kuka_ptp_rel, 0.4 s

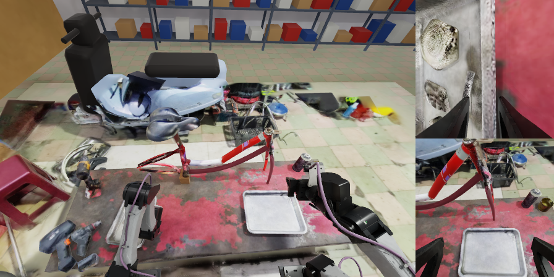R joints 22 52 60 -45 19 12, 277 -299 498, 83 -3 -56, -2 -100 3, 90. L joints -11 148 28 55 -28 11, 277 379 32, 45 39 -80, -13 -86 -50, 29. Camera -44 80 1101, 66 -4 -75, -3 -100 3

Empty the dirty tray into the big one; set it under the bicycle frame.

L: PTP_REL {A1 0.08, A2 0.11, A3 0.14, A4 0.03, A5 0.09, A6 0.08}
L: GRIP(28.9)
